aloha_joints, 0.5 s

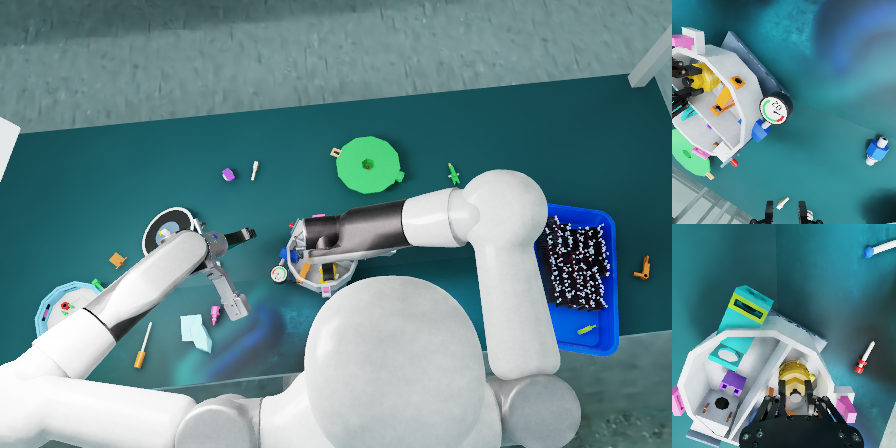R joints 110 -4 -126 -87 -89 -54 -20, 340 55 108, 0 0 -100, -100 -1 0, 21. L joints -110 74 126 -115 31 -19 -38, 418 242 155, 40 -29 -87, -21 90 -39, 29. Camera 8 51 1260, 36 -2 -93, -9 -100 -1
[-1.912, 1.299, 2.199, -2.007, 0.543, -0.333, -0.669, 0.42, 1.921, -0.069, -2.193, -1.512, -1.547, -0.941, -0.355, 0.31]

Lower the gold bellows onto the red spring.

[-1.912, 1.299, 2.199, -2.007, 0.543, -0.333, -0.669, 0.42, 1.889, -0.072, -2.194, -1.498, -1.563, -0.942, -0.342, 0.00]
